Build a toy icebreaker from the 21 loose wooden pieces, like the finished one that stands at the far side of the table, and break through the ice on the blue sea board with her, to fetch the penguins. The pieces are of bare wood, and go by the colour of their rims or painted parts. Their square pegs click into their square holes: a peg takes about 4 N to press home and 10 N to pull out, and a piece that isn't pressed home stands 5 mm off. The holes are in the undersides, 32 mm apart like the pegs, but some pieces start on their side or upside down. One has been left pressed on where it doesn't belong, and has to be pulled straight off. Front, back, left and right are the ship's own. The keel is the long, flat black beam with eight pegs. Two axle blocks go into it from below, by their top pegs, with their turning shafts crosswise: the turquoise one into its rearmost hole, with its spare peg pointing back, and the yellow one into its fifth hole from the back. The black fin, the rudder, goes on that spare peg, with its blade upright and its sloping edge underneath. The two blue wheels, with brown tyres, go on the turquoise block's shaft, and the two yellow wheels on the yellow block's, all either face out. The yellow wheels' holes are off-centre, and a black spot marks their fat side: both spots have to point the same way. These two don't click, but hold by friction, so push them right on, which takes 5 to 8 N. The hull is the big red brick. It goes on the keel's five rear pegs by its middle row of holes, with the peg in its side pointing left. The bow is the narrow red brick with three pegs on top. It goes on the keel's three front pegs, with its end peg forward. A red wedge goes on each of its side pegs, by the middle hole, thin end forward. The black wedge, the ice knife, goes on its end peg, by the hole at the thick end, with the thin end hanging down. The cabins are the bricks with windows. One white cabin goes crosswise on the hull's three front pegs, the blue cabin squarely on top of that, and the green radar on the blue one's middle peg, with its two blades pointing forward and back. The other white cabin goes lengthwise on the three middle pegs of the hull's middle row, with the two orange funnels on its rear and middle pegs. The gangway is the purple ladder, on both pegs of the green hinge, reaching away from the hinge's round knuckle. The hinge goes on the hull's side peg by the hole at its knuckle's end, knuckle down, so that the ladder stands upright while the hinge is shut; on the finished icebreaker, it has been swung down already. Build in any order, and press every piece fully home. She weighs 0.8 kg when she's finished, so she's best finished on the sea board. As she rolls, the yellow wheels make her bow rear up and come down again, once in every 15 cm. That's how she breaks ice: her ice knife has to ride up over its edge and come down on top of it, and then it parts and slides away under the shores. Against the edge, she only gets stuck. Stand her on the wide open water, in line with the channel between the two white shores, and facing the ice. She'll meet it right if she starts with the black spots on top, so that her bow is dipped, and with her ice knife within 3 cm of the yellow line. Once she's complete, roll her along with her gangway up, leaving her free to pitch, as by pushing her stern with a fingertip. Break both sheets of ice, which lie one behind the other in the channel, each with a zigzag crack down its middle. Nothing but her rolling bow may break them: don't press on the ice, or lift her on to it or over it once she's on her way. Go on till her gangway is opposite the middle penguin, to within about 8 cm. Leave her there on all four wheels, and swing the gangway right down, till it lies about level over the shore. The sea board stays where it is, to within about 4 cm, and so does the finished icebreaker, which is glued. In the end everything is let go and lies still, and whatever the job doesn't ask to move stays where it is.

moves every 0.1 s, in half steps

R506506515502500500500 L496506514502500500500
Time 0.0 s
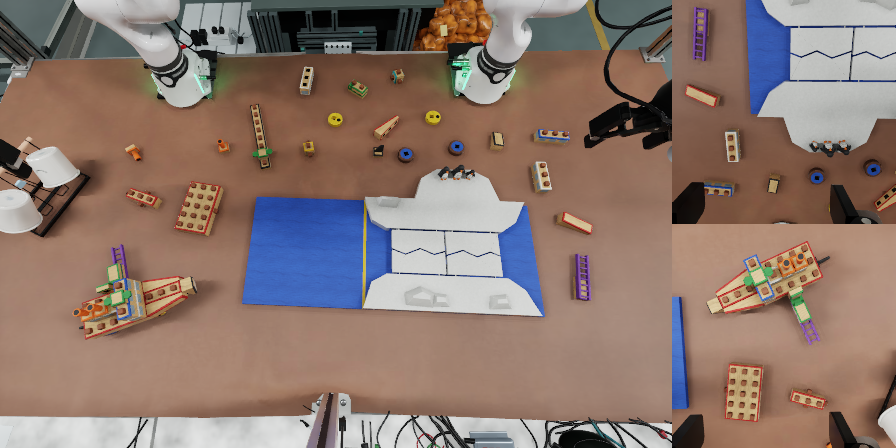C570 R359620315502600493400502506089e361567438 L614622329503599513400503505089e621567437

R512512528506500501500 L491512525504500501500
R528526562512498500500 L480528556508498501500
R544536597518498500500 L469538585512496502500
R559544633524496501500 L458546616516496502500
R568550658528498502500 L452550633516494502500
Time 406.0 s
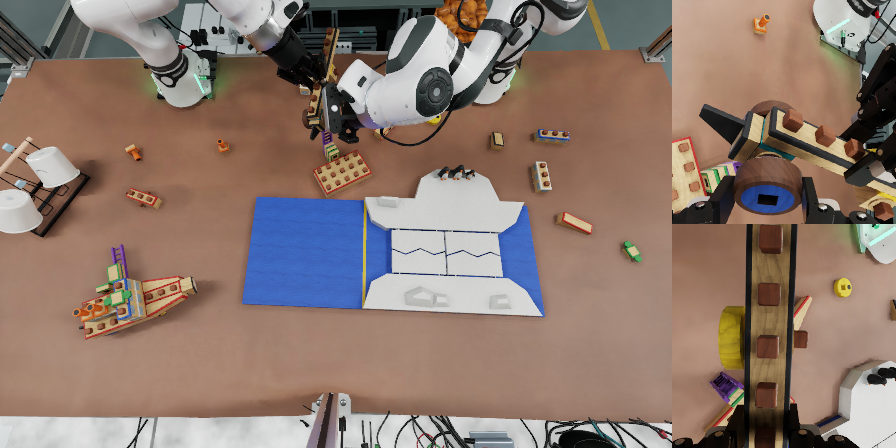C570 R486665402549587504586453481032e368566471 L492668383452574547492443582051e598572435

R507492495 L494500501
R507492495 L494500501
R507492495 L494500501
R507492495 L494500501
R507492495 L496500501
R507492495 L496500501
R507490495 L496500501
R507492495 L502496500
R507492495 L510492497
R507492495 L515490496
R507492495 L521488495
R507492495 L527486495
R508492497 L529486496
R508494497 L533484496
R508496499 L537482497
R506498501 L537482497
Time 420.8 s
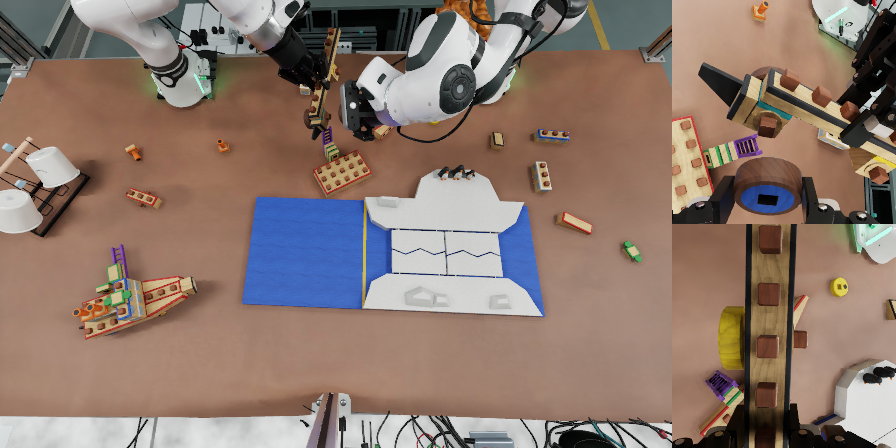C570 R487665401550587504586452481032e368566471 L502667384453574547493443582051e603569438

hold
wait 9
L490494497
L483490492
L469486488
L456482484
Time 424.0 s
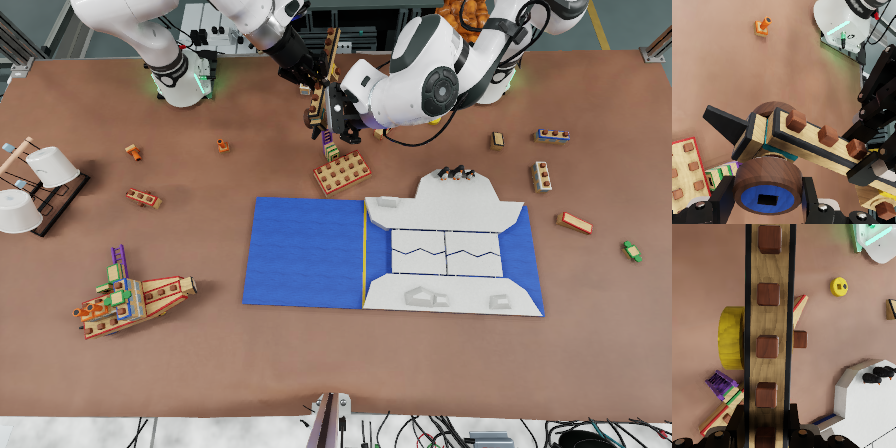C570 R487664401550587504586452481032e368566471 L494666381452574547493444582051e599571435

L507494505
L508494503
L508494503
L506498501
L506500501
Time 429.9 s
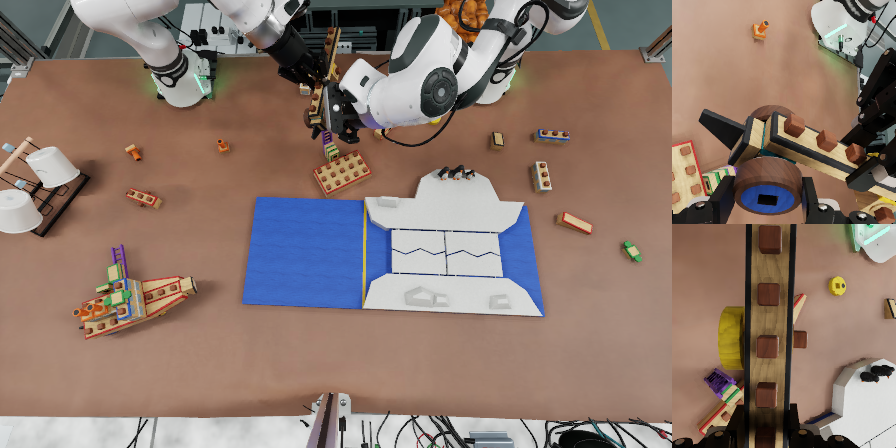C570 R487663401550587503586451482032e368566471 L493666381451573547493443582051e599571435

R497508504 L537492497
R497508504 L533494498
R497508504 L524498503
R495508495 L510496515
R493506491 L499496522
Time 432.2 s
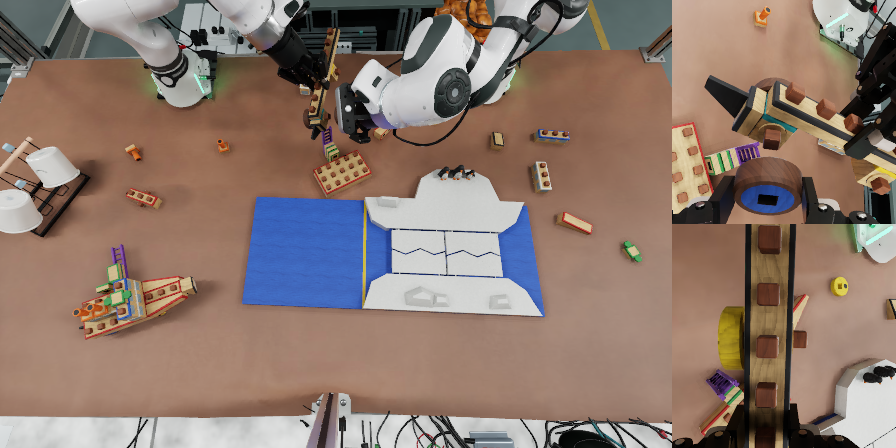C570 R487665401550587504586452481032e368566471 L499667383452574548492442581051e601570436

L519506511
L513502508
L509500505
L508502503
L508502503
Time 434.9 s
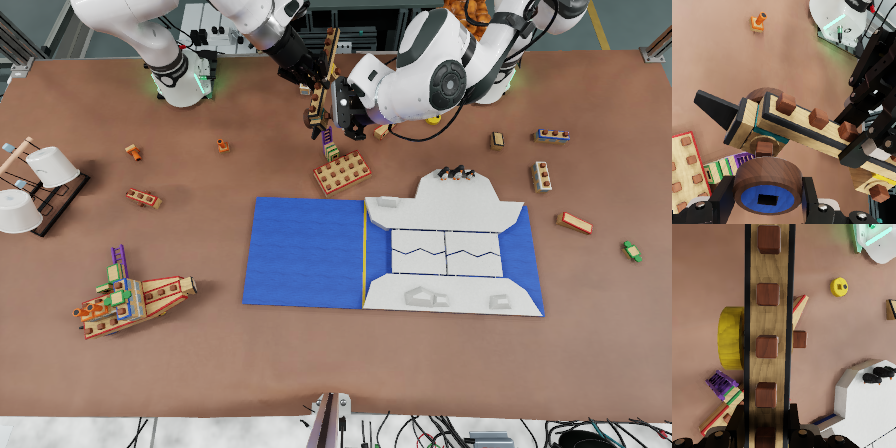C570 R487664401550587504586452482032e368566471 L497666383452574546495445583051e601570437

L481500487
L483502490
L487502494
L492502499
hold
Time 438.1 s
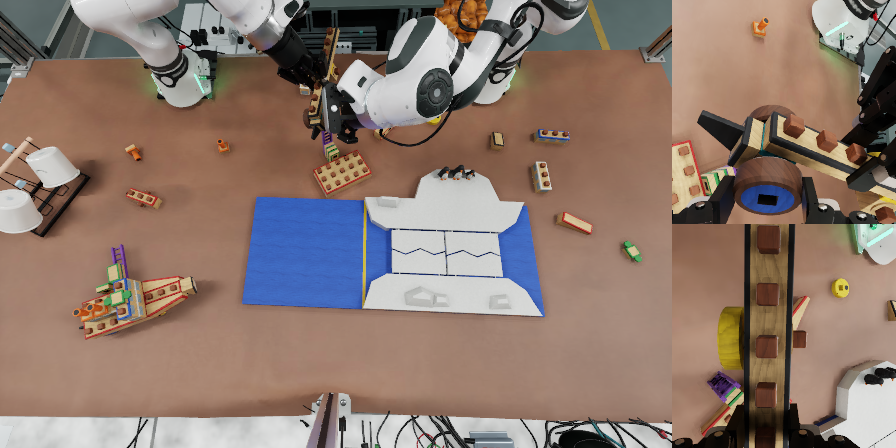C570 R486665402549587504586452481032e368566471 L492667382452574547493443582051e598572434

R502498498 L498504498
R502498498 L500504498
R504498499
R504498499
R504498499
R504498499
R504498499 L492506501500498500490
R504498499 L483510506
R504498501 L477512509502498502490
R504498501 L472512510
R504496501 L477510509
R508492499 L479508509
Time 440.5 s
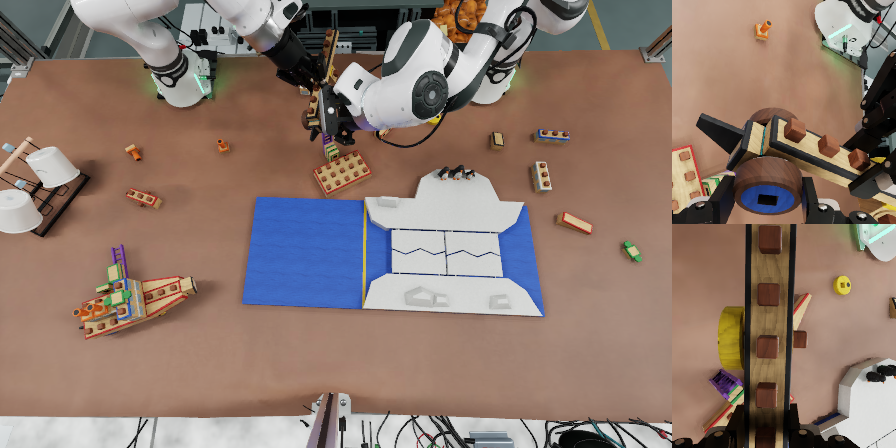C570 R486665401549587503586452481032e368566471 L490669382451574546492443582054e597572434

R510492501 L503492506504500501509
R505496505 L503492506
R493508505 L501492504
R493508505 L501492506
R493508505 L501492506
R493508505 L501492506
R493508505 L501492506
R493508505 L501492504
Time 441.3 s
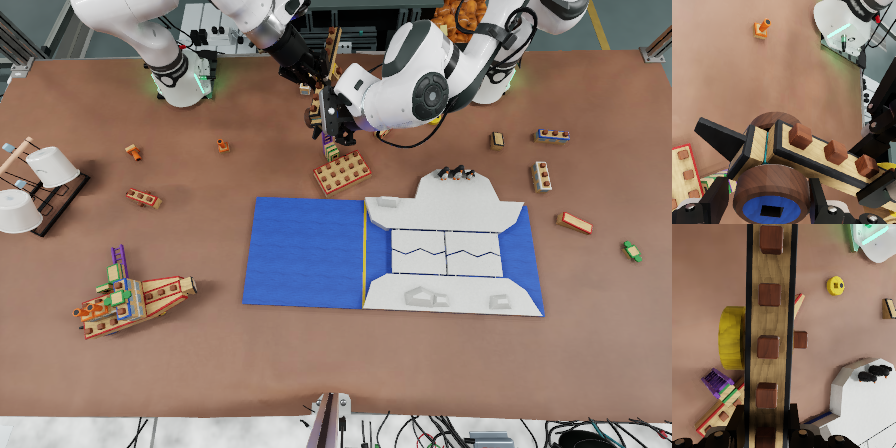C570 R488663401550586503585451482032e368566471 L490669382451573547492443581060e597572434

R494508503 L501492504
R494508503 L502494502
R494508501 L504494503
R494508499 L504496501
R494508499 L504496501
R494506499 L504498501
R494506499 L504498499
R494506497 L506498499
R494506497 L506498499
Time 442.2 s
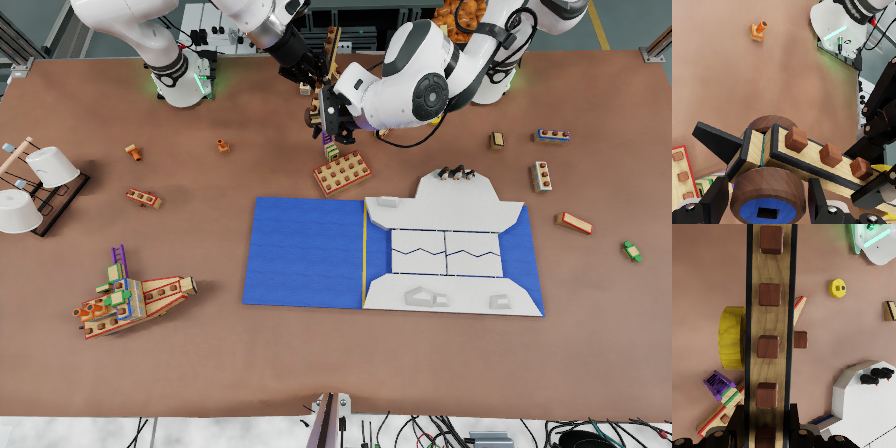C570 R487664402550587504586451482032e368566471 L490668383450572548492441581060e597572434

R494506497 L506500499
R496504497 L506500499
L506502499
L506504499
L506504499
L506504499
L506504499
L506504499
L504504501
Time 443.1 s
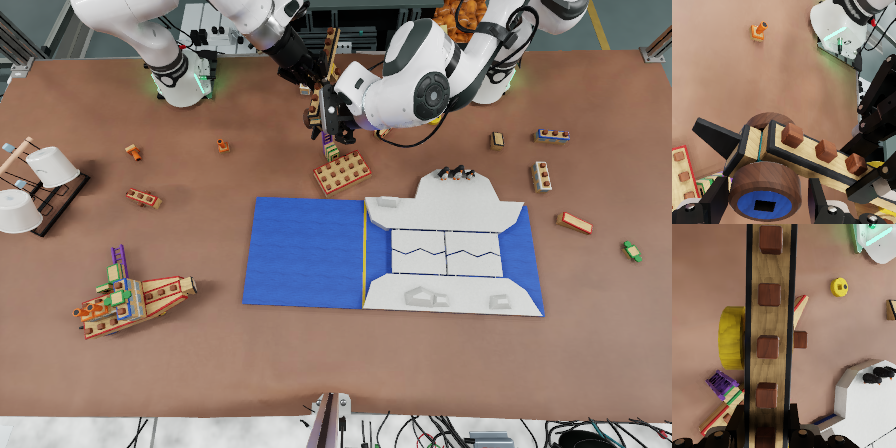C570 R487664401550587504586452482032e368566471 L490668383450573548492442581060e597572434

L504504501
hold
hold
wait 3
L507486493
L516474484
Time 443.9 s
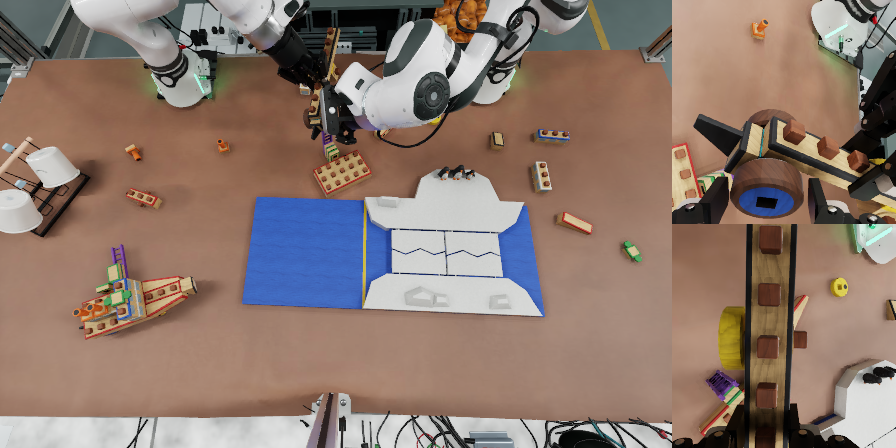C570 R487664401550587504586452482032e368566471 L491668383451573548492442581060e597572434

L530458474
L539444465
L549460478503496492514
L555482493504494484514
L573524524508486469513
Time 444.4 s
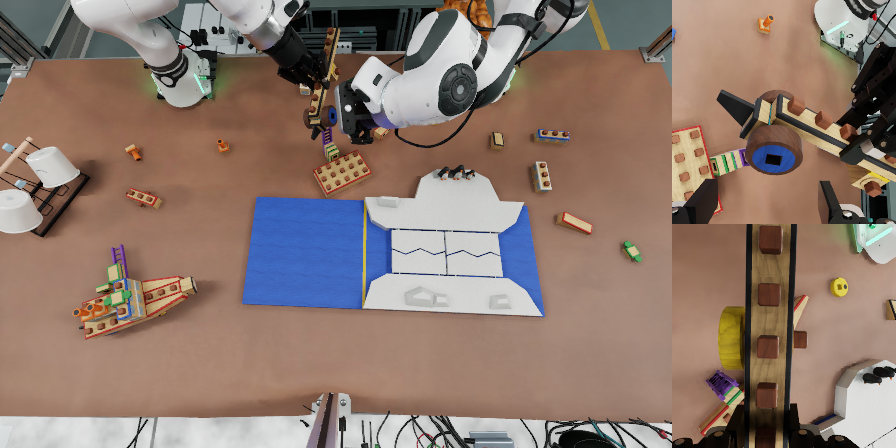C570 R487664401550587504586452482032e368566471 L500662379453575547489442581074e602570436

L590556548511482459500
L610580569515476451500
L621588579513472447500
L624588581509470445500
L624588581505468446500
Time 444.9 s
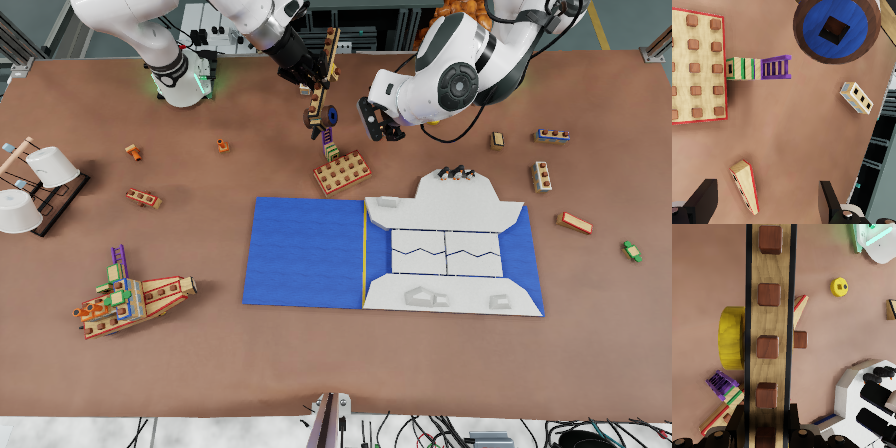C570 R487664401550587504586452481032e368566471 L522678390474583549459444572074e607568440

R514502488498508502490 L609580573502470452500
R527504475496516503490 L596572565500472456500
R557506449491532505490 L593570561498472457500
R582510430487546506490 L593572561496472455500
R595512420485552504490 L602580566494472451500
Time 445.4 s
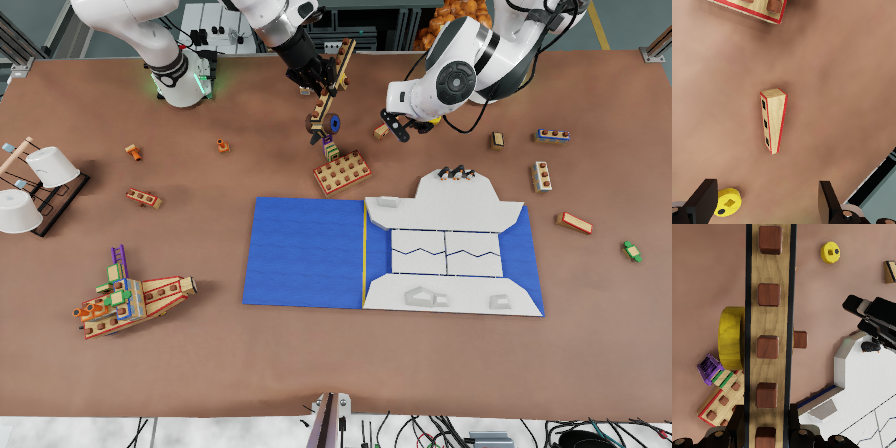C570 R491665396546588493584454472032e371566468 L542691401491587549435457563074e612566445

R593512422488550500490 L610586571493470449500
R575508439495538495490 L574560550493478465500
R550504446493538491490 L576560548491476464500
R528502459493532491490 L545534528491484477500
R515502466489534492490 L562546536490480470500
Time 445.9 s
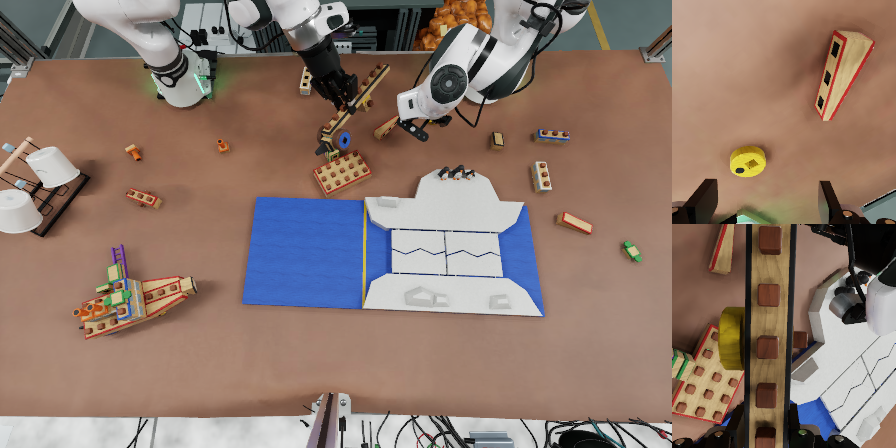C570 R503667385541587473573451453032e379567453 L560705413509587548418479554074e613566446

R507502475489532492490 L539532523491486479500
R474502484483546488490 L547538528489484476500
R447504491478558485490 L553542529489482474500
R442504494479548489490 L538532521490486481500
R411504502475548493490 L528528516492488485500
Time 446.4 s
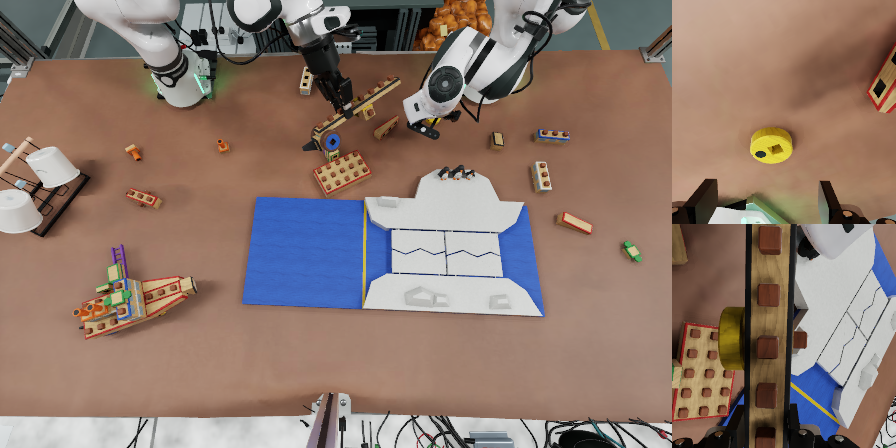C570 R501669383537582456551442436032e379567455 L572712420520586547412495547074e613565447

R388502505471548494490 L519522509491490489500
R370498507465550489490 L510516501491494493500
R360496510463550487490 L501510496493496495500
R374490505465540489490 L495506493494496497500
R391484498469532490490 L491504491494496499500
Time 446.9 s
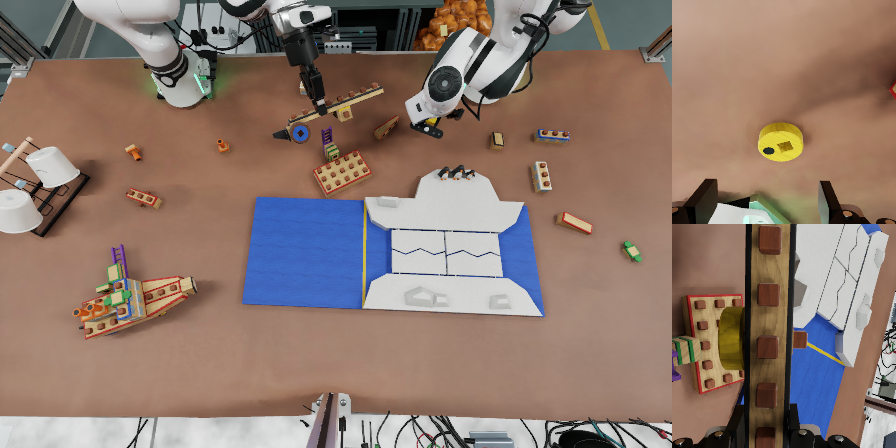C570 R486672387529575440531434432032e379570479 L575714422523585547411499545074e613565447

R423478488475522493490 L491504491494496499500
R448480483482514496490 L491504491494498499500
R464484481488508498490 L493504491
R472492482492506499490 L495502493
R476496485496504501490 L497502496
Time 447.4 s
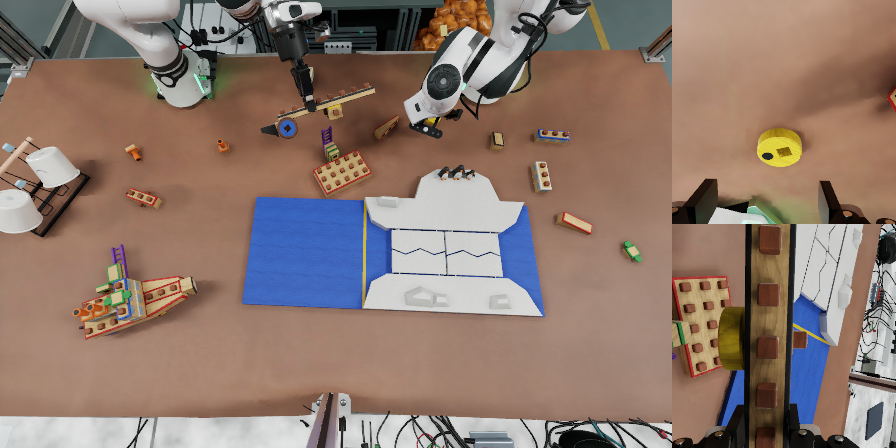C570 R480670388527568432524427436032e378574492 L574714421522586545410501544074e613565447

R476496485496504501490
R478494485494504501490
R483492488494502501490
R489492492494500503490
R495496495
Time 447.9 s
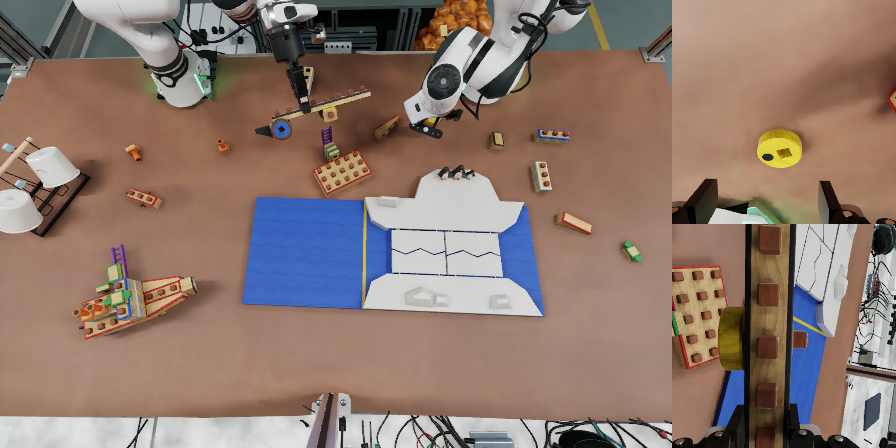C570 R476669386525567430522426437032e378576495 L574715420522587545410501544074e613565447

hold
R504504501
R506506503
R506506503
R506504503
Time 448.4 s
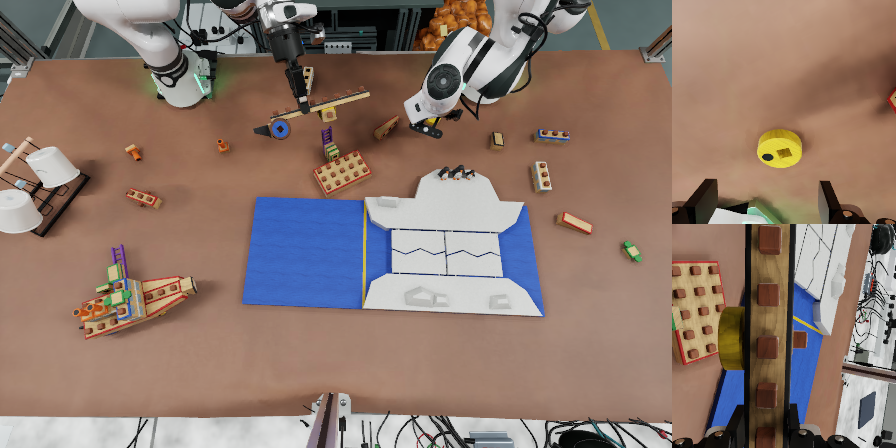C570 R476669386525566429523425438032e378576496 L574715420522587545410501544074e613565447

R506504503
R506502501
R506502501
R506502501
R506502501
R504502501 L501516506
R504502503 L502530514
R502504502 L507552525502502500500
L509562536
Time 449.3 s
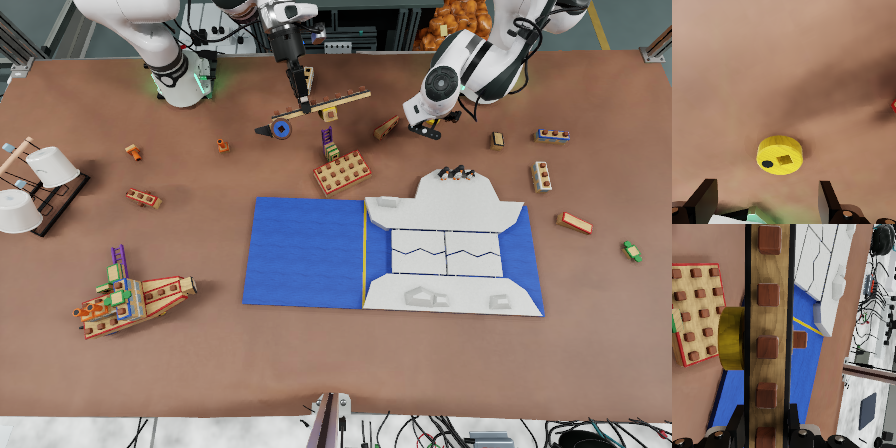C570 R477669386525566429523425438032e379576496 L574717420523587544410501544074e611566446

L509562540
L507554539
L503544537
L504536533503500504500
L502528531503500506500
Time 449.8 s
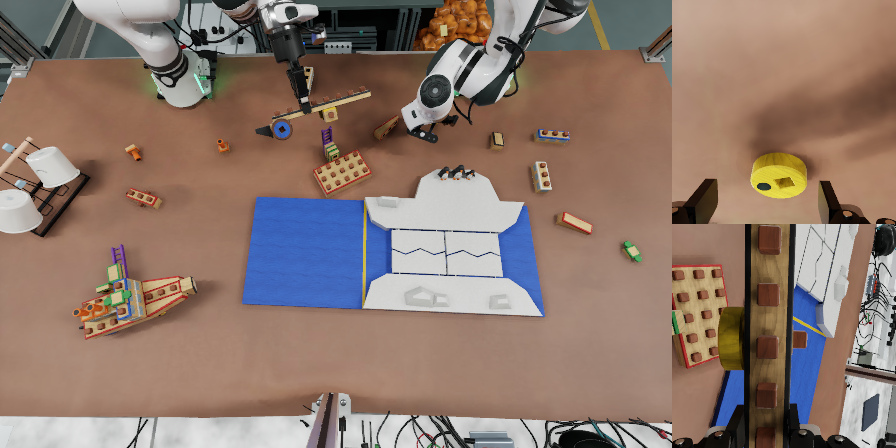C570 R477670386525567430523426437032e379576495 L576727424525586544411503545074e604568441

L501520526503500506500
L501518524503500506500
L501516524501500506500
L503518527
L505520527
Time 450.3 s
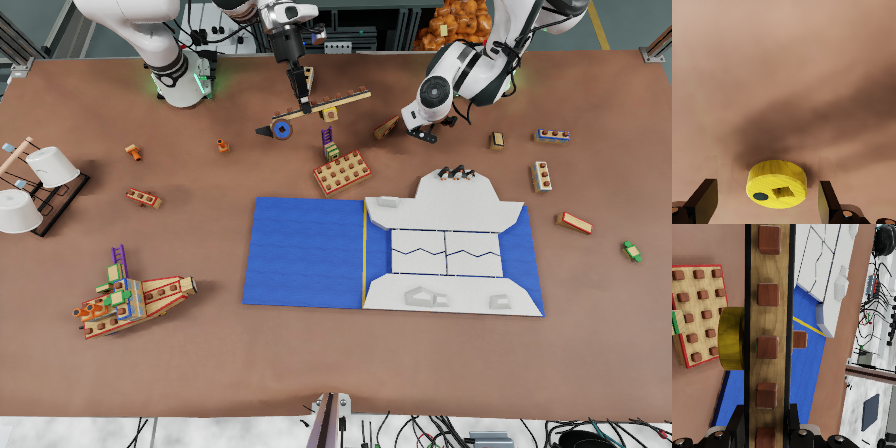C570 R477670386525567430523426437032e379576495 L576730426525587543411503546074e602569439

L503516525503498504500
L501512522503498504500
L500508518503498504500
L498504516503498506500
L498502516503500506500
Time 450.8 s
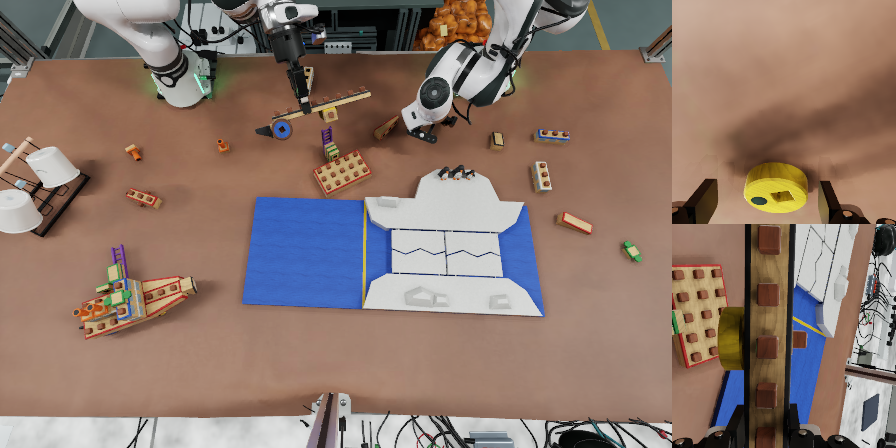C570 R477670386525567430523426437032e379576495 L577731427525586544411503545074e601569439

L498502516503500506500
L500502514
L503502510
L503500504
hold
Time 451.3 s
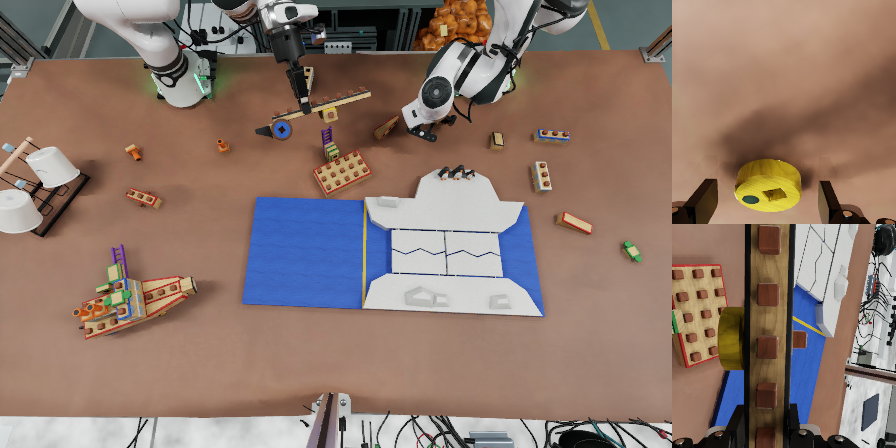C570 R477670386525567430523426437032e379576495 L577732429523586545411500546074e601569439

L500496498
L501496496
L501496496
L500496498
L498496498
L498496500
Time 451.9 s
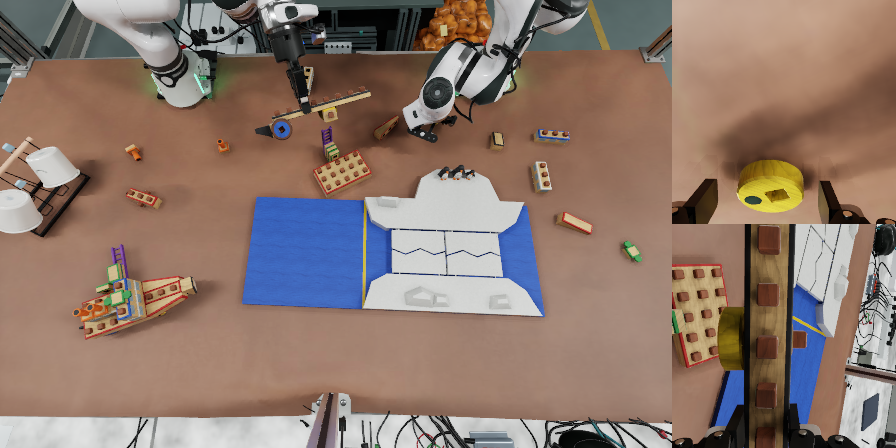C570 R477670386525567430523426437032e378576495 L577732429523586545411500545074e601569439

L498496500
L498496500
L498496500498498500460
L498496500498498500460
L498496500498498500460
L500498500500498500460
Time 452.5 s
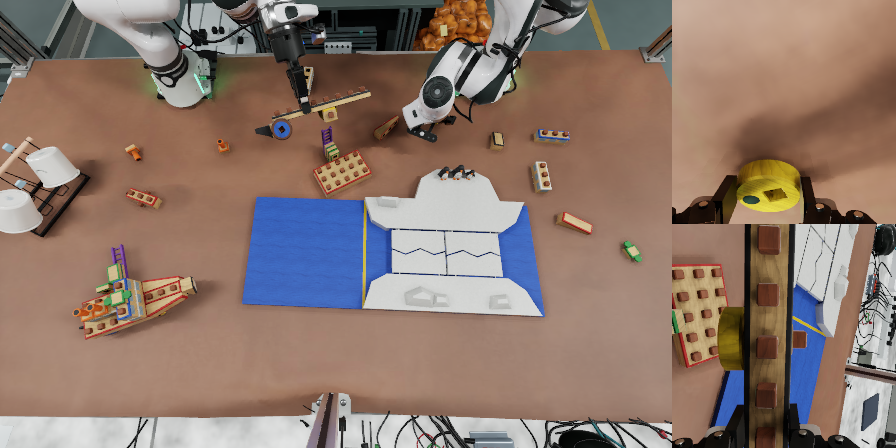C570 R477670386525567430523426437032e378576495 L577732429523587545411500546048e601569439

L502498502500498498460
L502500502500498498460
L502500502500500498460
hold
hold
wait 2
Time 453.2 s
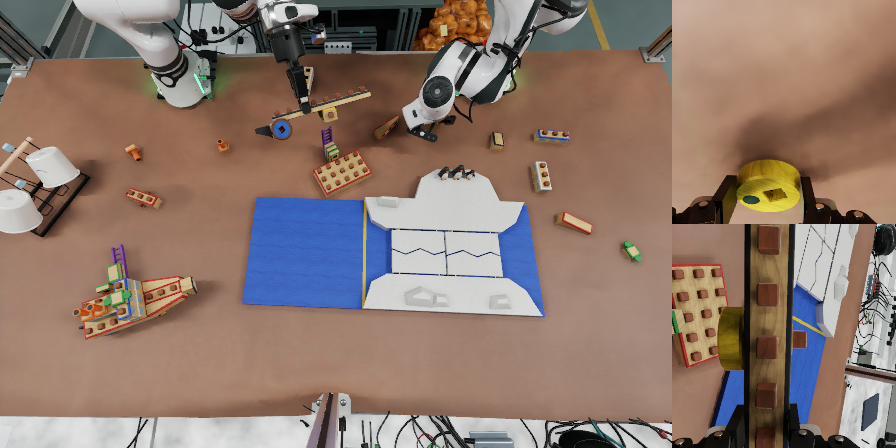C570 R477670386525567430523426437032e378576495 L576732429523587545411500545048e602569439

hold
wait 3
L502482500
L502466500
L495424493498498500490
L488386486498496502490
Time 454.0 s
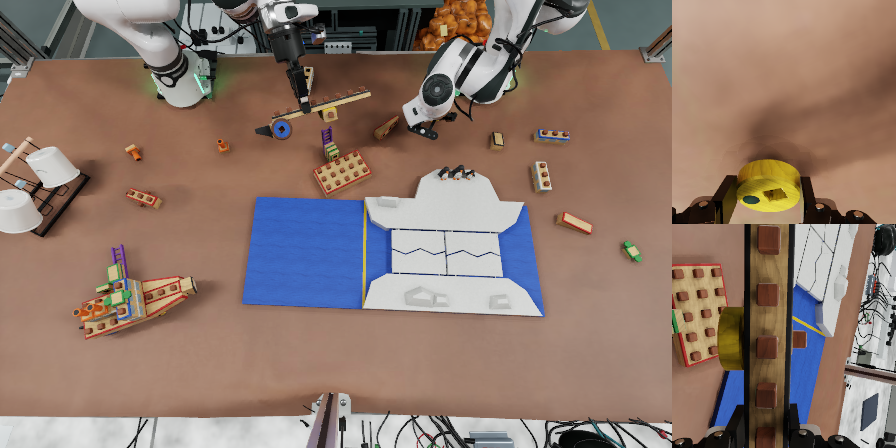C570 R477669386525567430523426437032e378576495 L576727430524585546410501544048e606568443

L475344475496490501490
L464316465494488503490
L459304456492484503490
L458300452492484503490
L460304450492482501490
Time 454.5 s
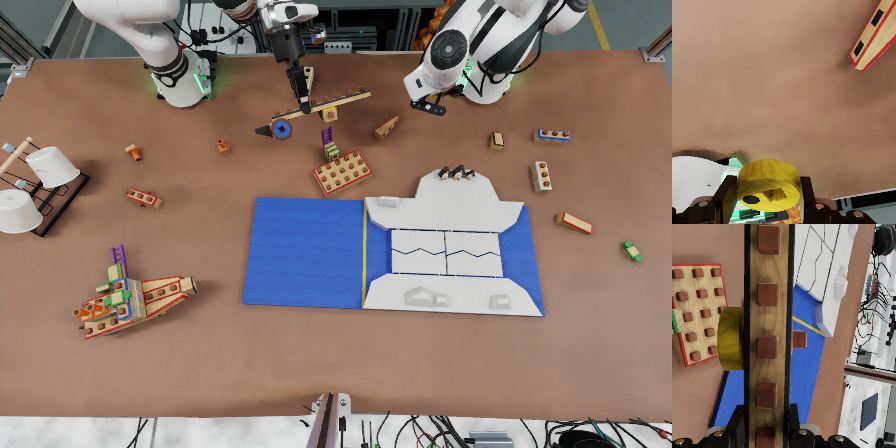C570 R477669386525567430523426437032e378576495 L569695427519586547407500536048e626564459

L460310450494482501490
L456314448494482499490
L453316445496480497490
L434328437498466498490
L413338428503450496490
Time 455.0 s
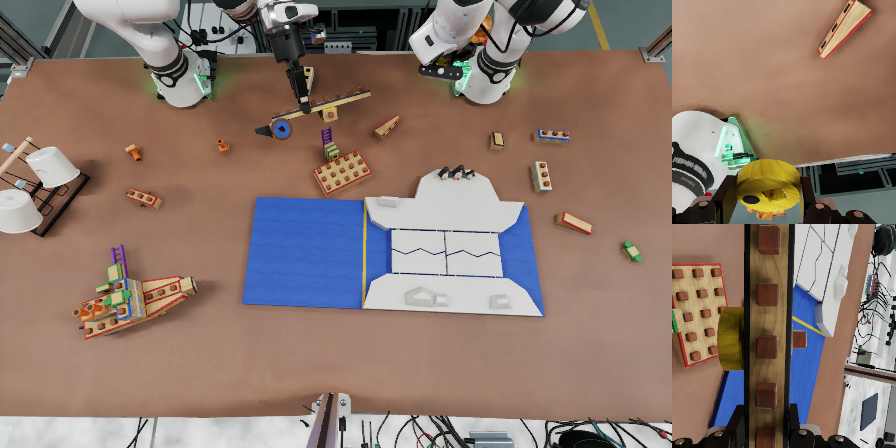C570 R477669386525567430523426437032e378576495 L561660421512588546402502522048e635566467

L392376419506432497490
L379410411511422495490
L383454412513424494490
L390484415515432494490
L387502412519430494490
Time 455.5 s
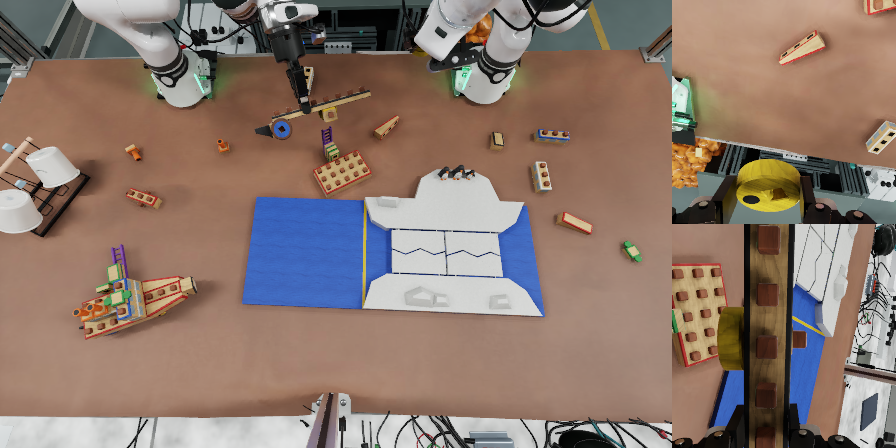C570 R477669386525567430523426437032e378576495 L544645412491586550403504476048e629565462

L381508410521426495490
L374508403527420494490
L367508396531416492490
L363508391538414491490
L361510389542414489490
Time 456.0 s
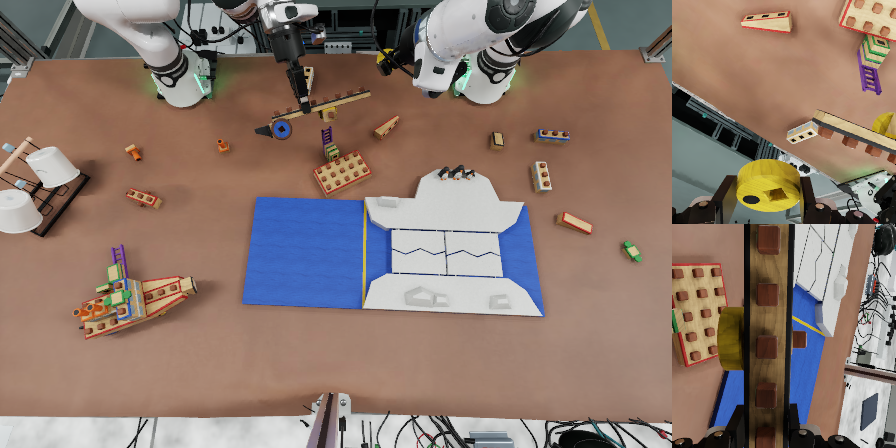C570 R477669386525567430523426437032e378576495 L523644401467577554428516433048e620565453

L369512392544422490490
L377512395544430490490
L375524393548434488490
L369534390552434489490
L364564385552440491490
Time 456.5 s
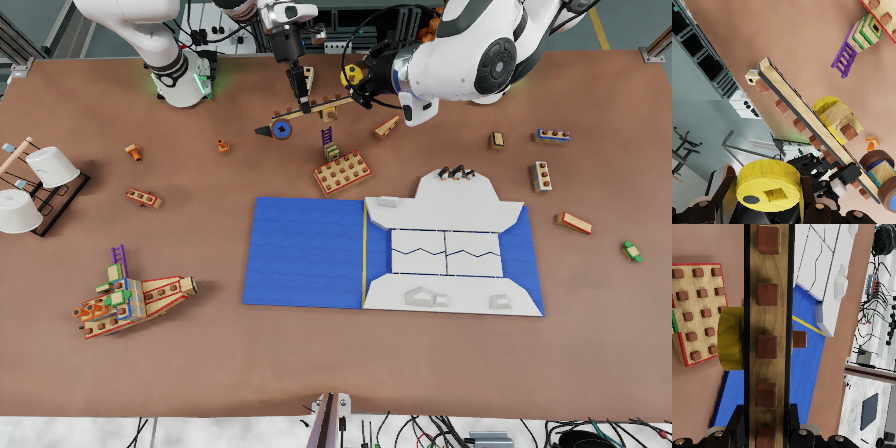C570 R477669386525567430523426437032e378576495 L503644389447563557464544417048e609567441

L360592383548446490490
L377608391539458493490
L392612403529470494490
L414592422519480496490
L432570434512486498490e451554425
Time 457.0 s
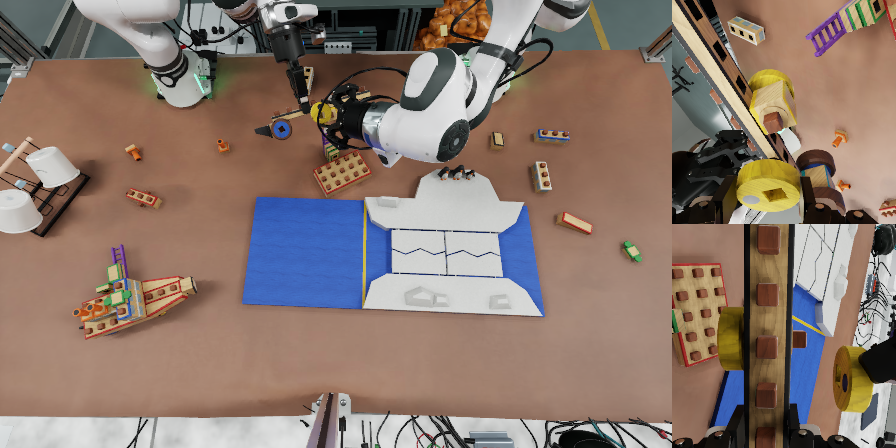C570 R477669386525567430523426437032e378576495 L486660377438554557484563424048e596575426

L450544449506490499490e471540446
L466524455504490501490
L479516459502492502490
L485516462502494502490
L487518464500494502490
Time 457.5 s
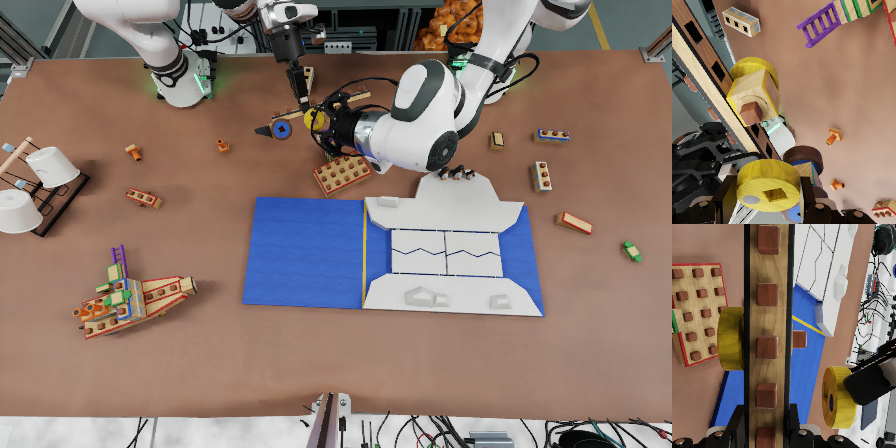C570 R477669386525567430523426437032e378576495 L483662375437553557486564425048e594578423

L486518468
L486518472
L487516480
L489510489
L495504495
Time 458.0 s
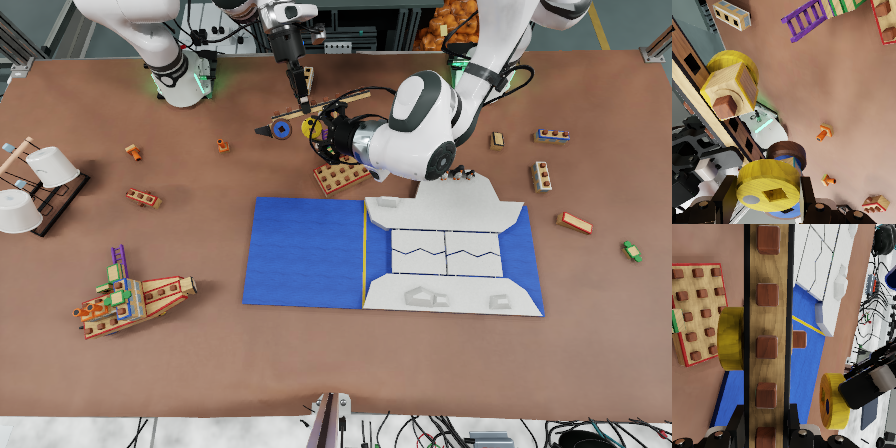C570 R477669386525567430523426437032e378576495 L481664371436553556487564424048e593580420

hold
L502494502
L504494503
L503496504
L503496504
L505496505
L505496505
L505496505
L505496505
L516494514
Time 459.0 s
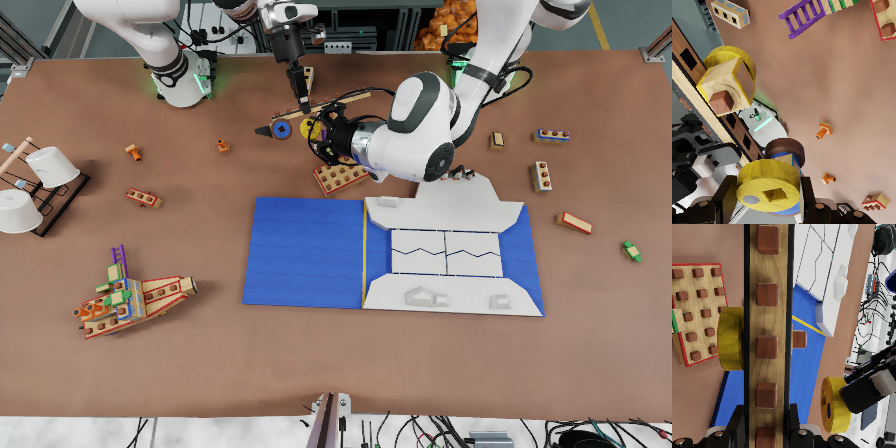C570 R477669386525567430523426437032e378576495 L480664370435552555487564424048e593581419

L529494522
L548492535500500502490
L565490545
L574490552499500504490
L575492554499500506490
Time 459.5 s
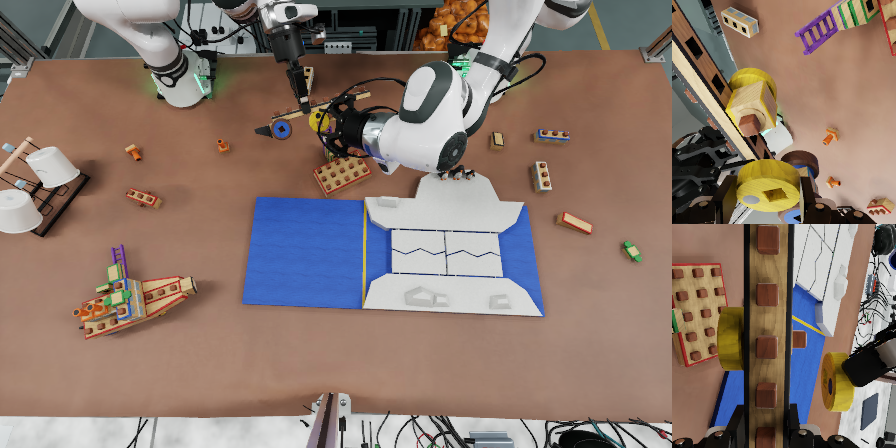C570 R477669386525567430523426437032e378576495 L487662376435552556487564424048e597576424

L558500550
L541510544
L524512529
L512510516
L507508505
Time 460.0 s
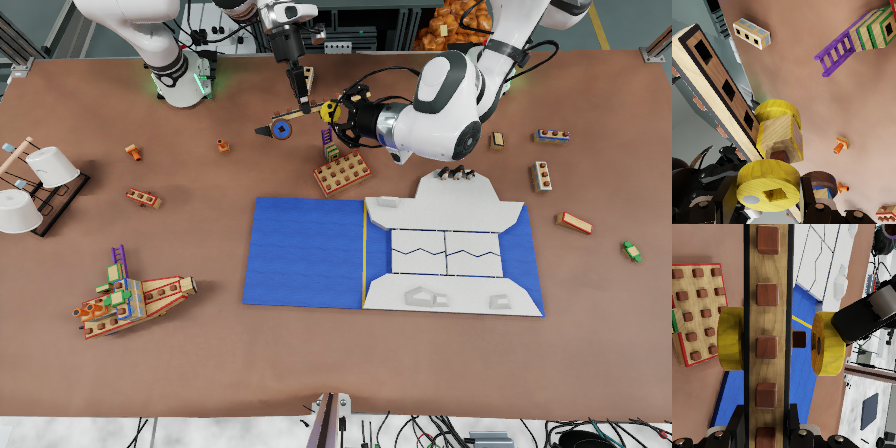C570 R477669386525567430523426437032e378576495 L493663382435551556486565425048e601573429

L504504503
L504504501
L504504501
L504504503
L504502503
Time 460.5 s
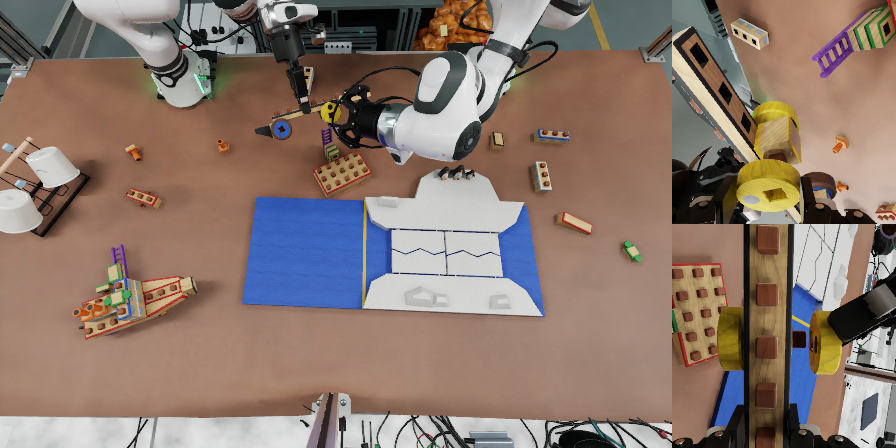C570 R477669386525567430523426437032e378576495 L493664382434551556485564424048e601573429

hold
hold
hold
hold
hold
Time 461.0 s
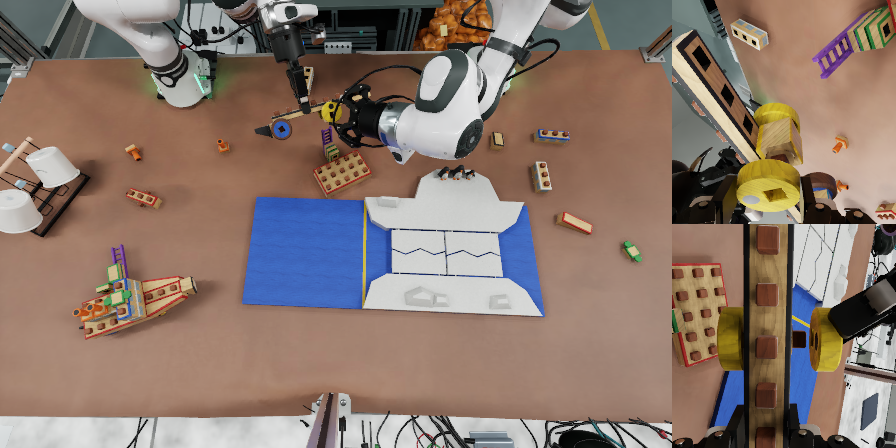C570 R477669386525567430523426437032e378576495 L493663382434551555485564424048e601572429

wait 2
L498504500
L498506502
L497508504500498498490
L497510504
L497510506
